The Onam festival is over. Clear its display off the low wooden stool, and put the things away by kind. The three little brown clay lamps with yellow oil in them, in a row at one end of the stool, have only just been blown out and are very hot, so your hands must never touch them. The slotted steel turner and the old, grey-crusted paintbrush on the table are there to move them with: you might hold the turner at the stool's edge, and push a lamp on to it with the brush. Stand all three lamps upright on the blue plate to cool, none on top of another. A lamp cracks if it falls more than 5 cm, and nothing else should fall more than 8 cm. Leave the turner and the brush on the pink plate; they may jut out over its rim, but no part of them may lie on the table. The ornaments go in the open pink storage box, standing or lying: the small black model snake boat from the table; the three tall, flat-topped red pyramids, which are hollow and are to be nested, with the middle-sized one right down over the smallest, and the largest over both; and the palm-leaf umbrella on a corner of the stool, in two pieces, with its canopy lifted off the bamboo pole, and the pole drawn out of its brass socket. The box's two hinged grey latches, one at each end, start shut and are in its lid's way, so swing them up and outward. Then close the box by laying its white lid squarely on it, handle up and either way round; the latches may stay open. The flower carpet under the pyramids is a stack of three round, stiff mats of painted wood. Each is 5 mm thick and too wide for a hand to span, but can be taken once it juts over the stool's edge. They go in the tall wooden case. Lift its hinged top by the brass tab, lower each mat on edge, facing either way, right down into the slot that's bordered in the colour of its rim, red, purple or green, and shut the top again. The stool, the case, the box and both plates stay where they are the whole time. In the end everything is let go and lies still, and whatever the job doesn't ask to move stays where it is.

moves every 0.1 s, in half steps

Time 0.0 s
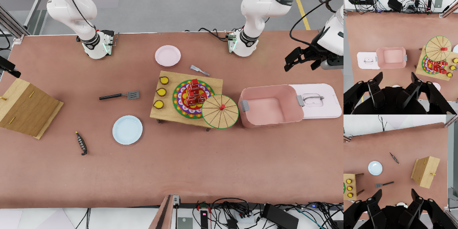C570 R345638342504600500401504513089e357592457 L610639343501600502400502496089e621592458

L514526503500500496460
L531552504501500489460
L546574507501498485460
L545566508499498484460
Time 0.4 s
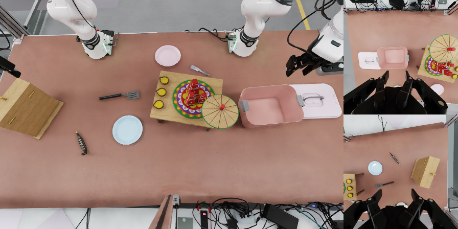C570 R345638342504600500401504513089e357592457 L612645343504600503400504496056e621592458

L549566513499498484460
L555564516497498483460
L559570520496498480466
L550554520494498484483
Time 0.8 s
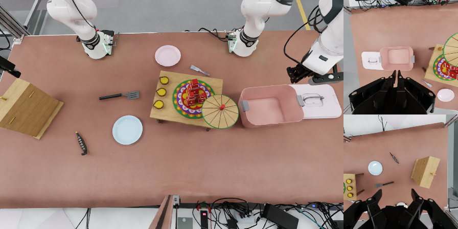C570 R345638342504600500401504513089e357592457 L618658342512599504401512496005e621592458

L551556523495498482491
L554558522495498482500
L560566523496498480500
L550554520497498483500
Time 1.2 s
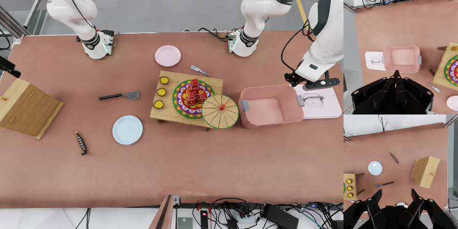C570 R345638342504600500401504513089e357592457 L625668344519598505402520496000e621592460

L550556520495498482500
L553558519495498482500
L558566517494498479500
L549552517494498484500
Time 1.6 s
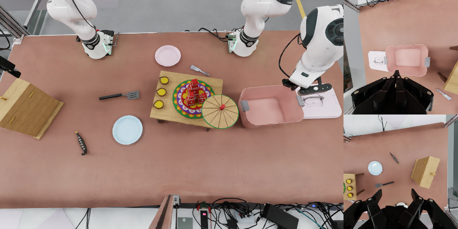C570 R345638342504600500401504513089e357592457 L631678345527596505404527496000e621592460

L549554517494498484500
L553558515495498482500
L557566515496498480500
L548554512497498483500
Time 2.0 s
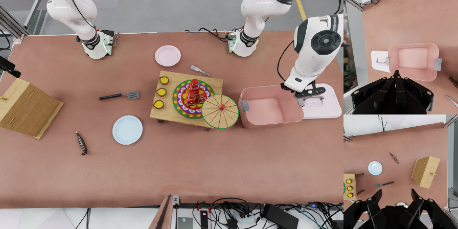C570 R345638342504600500401504513089e357592457 L637688347534594505406534495000e621592460

L549558508497498483500
L551564505497498483500
L556574503496498480500
L547562500496498485500
